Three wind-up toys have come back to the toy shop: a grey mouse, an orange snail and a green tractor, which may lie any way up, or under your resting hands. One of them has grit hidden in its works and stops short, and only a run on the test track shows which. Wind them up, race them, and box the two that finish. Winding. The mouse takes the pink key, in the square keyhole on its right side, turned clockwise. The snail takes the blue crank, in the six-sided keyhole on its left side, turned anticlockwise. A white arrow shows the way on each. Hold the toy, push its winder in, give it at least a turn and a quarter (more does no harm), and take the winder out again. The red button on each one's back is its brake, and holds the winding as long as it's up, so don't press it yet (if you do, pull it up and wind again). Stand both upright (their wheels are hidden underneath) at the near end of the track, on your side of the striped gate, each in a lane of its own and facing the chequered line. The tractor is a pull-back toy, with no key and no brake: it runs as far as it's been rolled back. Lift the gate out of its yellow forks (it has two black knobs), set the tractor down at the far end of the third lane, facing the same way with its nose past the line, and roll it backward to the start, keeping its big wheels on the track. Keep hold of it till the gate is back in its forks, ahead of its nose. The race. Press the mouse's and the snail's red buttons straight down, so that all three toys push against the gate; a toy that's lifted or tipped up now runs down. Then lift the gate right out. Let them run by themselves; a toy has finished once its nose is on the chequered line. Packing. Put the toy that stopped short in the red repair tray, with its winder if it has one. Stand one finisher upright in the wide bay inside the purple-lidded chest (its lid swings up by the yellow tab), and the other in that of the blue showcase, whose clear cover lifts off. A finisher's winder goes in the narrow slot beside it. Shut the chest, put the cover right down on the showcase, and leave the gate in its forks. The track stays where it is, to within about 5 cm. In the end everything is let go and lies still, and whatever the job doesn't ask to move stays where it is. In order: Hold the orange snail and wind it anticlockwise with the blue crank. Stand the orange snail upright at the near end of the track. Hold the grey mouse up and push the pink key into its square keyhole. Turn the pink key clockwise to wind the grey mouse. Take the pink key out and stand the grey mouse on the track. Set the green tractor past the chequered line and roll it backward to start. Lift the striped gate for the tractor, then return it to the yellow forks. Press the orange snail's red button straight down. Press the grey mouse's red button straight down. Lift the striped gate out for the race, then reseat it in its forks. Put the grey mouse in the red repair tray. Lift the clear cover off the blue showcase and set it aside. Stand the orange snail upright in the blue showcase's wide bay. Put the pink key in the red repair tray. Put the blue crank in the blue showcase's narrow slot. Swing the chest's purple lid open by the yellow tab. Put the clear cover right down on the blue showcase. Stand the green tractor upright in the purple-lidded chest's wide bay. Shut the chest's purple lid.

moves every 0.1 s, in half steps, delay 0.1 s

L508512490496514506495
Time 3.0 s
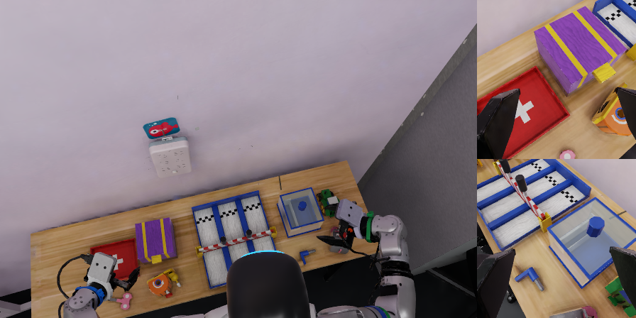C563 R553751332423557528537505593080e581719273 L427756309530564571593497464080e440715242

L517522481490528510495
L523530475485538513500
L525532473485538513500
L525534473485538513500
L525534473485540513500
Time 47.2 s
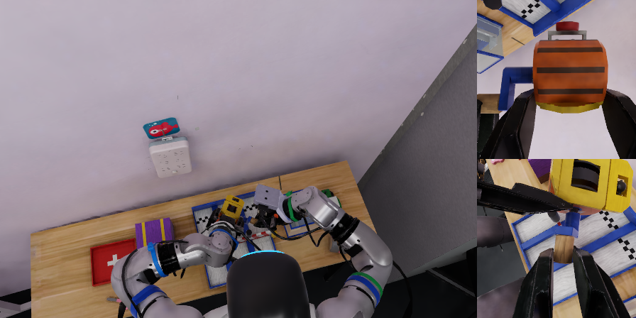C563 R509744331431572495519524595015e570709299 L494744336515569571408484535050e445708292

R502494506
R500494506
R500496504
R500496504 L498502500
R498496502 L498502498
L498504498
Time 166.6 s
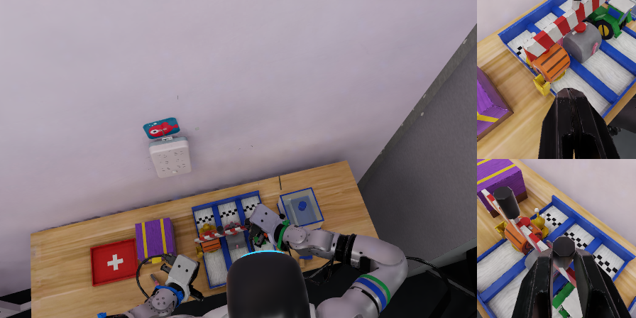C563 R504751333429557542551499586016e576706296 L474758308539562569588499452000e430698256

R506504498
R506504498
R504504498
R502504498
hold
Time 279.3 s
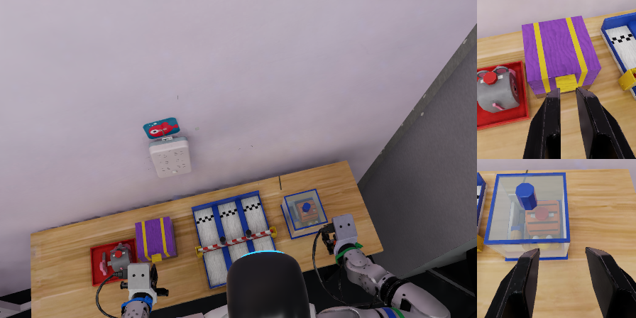C563 R561761333482564575598501522039e590702269 L443758307499558581600500502013e437702235

hold
hold
hold
hold
hold
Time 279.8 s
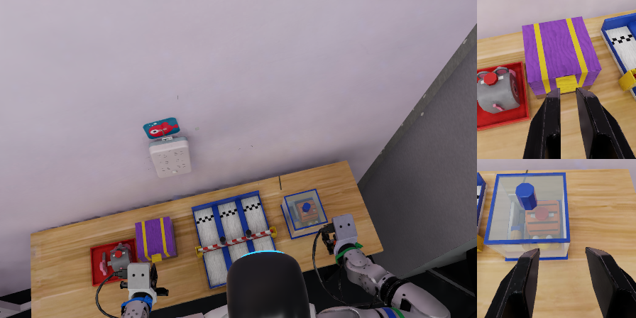C563 R561761333482564575598501522039e590702269 L443758308499558581600500502013e437702235

hold
hold
hold
hold
hold
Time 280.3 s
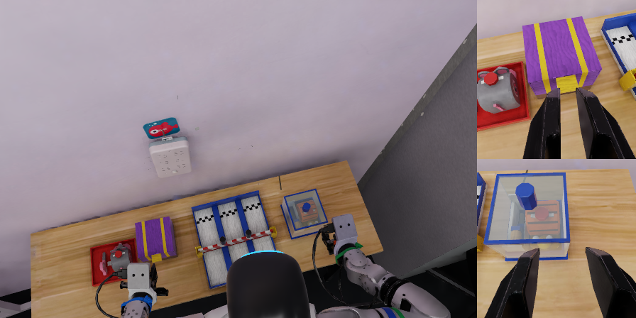C563 R561761333482564575598501522039e590702269 L443758308499558581600500502013e437702235

hold
hold
hold
hold
hold
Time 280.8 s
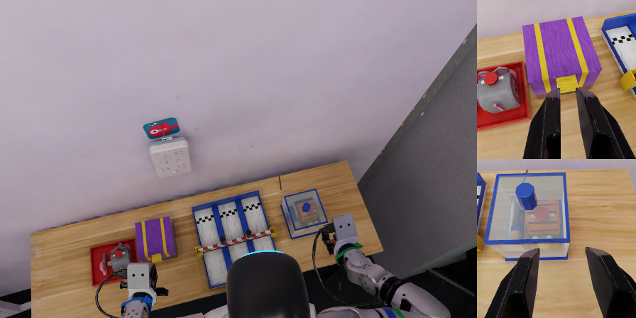C563 R561761333482564575598501522039e590702269 L443758308499558581600500502013e437702235

done
